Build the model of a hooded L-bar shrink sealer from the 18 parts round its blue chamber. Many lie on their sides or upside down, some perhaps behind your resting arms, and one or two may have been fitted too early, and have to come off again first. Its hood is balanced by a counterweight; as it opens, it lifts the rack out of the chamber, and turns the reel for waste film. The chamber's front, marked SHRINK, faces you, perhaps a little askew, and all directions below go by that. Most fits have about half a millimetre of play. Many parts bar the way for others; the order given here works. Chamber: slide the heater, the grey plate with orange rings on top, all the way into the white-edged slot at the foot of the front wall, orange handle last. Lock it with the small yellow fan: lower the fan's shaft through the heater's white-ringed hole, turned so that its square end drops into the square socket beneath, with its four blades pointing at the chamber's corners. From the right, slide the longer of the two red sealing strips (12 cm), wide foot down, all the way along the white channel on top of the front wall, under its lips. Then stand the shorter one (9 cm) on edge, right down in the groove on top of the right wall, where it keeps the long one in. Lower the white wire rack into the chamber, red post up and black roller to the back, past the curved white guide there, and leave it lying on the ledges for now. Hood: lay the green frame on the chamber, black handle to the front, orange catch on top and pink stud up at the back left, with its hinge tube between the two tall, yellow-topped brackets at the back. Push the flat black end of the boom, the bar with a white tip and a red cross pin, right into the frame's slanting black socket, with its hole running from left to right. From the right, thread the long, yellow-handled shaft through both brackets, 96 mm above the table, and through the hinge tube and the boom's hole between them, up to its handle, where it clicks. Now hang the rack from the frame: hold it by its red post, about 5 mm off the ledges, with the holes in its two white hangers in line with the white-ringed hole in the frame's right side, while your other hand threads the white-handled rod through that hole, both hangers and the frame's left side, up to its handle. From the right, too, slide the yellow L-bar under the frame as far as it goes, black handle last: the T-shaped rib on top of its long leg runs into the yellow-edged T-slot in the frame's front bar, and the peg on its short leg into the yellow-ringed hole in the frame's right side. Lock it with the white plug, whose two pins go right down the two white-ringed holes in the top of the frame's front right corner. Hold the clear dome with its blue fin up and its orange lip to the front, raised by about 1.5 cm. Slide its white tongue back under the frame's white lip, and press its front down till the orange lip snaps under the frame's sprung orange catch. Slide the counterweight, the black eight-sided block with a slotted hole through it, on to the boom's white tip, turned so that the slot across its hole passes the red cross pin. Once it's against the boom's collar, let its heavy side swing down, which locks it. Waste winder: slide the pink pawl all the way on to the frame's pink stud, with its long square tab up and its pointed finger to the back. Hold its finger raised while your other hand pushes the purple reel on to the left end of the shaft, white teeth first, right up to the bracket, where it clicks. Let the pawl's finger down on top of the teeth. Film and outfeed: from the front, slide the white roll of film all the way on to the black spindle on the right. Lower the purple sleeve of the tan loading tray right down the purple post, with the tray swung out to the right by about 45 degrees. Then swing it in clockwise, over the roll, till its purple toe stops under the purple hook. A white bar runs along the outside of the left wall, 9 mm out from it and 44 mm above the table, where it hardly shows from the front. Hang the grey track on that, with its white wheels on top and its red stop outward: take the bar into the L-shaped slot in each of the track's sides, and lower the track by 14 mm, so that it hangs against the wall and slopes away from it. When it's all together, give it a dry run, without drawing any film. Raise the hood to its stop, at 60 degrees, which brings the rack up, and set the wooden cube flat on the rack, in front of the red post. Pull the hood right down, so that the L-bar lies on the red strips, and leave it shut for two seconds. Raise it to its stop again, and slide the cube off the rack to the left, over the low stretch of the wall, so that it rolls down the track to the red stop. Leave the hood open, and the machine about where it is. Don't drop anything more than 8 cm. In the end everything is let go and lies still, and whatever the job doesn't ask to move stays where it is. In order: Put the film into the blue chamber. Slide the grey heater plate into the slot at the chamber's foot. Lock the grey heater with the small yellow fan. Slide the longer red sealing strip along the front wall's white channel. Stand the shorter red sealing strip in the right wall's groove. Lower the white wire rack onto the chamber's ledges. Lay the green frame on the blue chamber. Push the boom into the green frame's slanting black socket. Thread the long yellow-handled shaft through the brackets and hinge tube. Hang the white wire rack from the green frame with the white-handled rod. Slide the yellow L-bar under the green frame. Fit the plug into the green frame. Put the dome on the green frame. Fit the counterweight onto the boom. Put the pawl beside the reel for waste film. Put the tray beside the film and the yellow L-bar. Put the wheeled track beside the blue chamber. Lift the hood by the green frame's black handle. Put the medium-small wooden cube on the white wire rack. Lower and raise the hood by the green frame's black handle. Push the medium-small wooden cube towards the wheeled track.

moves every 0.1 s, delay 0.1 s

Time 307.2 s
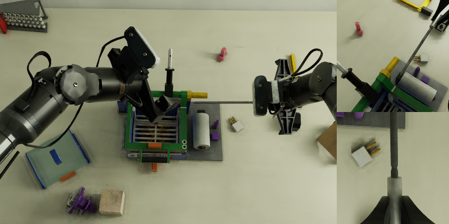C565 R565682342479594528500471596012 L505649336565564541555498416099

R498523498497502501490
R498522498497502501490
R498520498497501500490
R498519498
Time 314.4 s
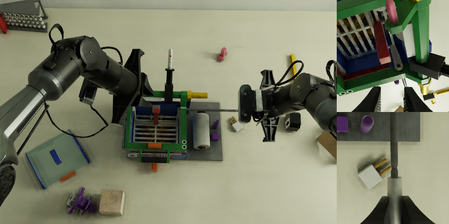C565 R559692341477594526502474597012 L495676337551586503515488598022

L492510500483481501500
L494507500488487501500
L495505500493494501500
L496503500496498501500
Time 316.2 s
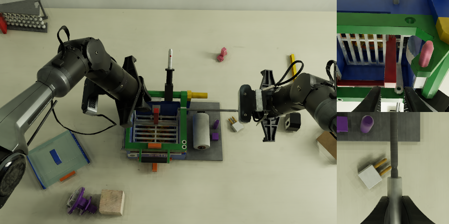C565 R559692341477594526502474597012 L496684337548587498501502600022

L512512498
L512513498
L511512498
L509509498
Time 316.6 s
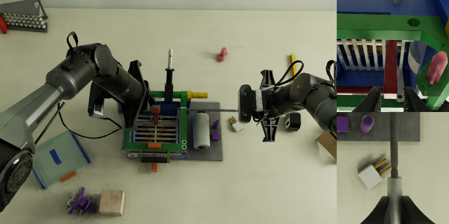C565 R559692341477594526502474597012 L498688337549587498501502600022

L508508498
L508508497
L509509497
L509509497
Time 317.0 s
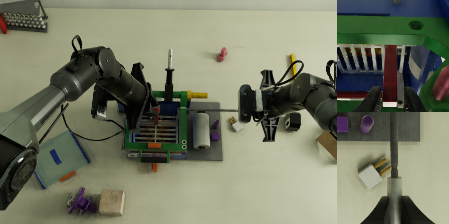C565 R559692341477594526502474597012 L499690337549587498501502600022

L507506498
L506503498
L505502498
L505501498
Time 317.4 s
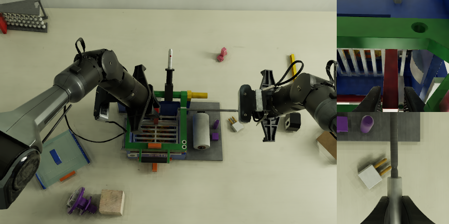C565 R559692341477594526502474597012 L500691337549587498502502600022

L505501498
L505501498500501499488
L503501498500501500488
L502501498500500500494
hold
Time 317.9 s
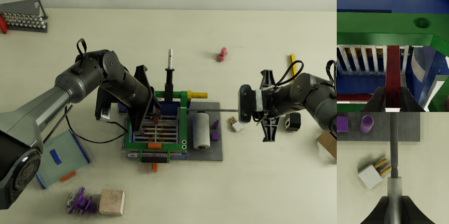C565 R559692341477594526502474597012 L501691337549587498502502600013

hold
hold
L501501499500500500487
hold
hold
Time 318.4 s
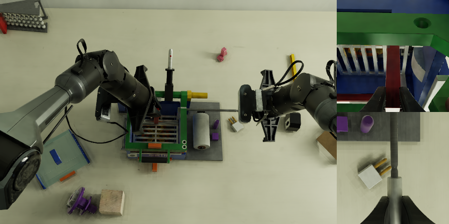C565 R559692341477594526502474597012 L501691336549587498502501600013

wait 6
L499497501
L498493503500499500490
L498494503
L498494503
L498494503
L498494504
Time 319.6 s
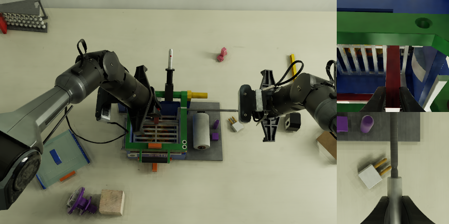C565 R559692341477594526502474597012 L501691337549587498501502600013

L498494504
L499494504
L499495503
L498496502
L499497502
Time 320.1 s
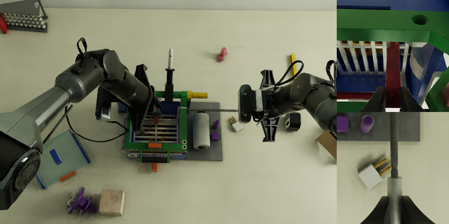C565 R559692341477594526502474597012 L501691337549587498501501600013

L499497502
L500497501
L500498501
hold
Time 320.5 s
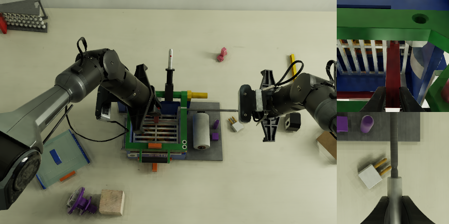C565 R559692341477594526502474597012 L501690337549587498501502600013

hold
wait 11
L499500500499500500490
hold
hold
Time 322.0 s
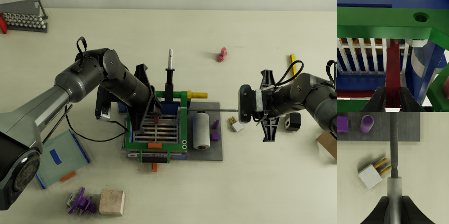C565 R559692341477594526502474597012 L501690336549587497502502600013

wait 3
R499501500
R498501500
R495501500
R493501500
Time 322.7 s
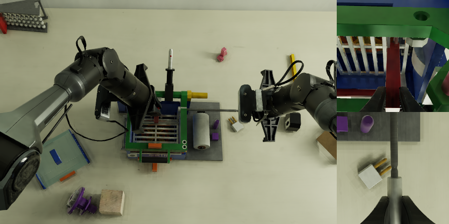C565 R559692341477594526502474597012 L501690336549587497502502600013

R491501500
R491501501
R489501501
R488501502
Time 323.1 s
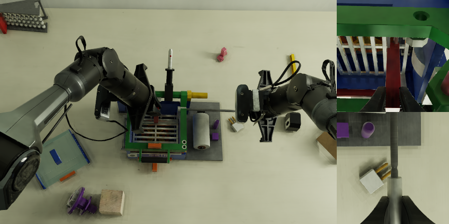C565 R557692341478594525503475597012 L501690336549587497502502600013

R491501502
R491502502
R490502502
R489502502
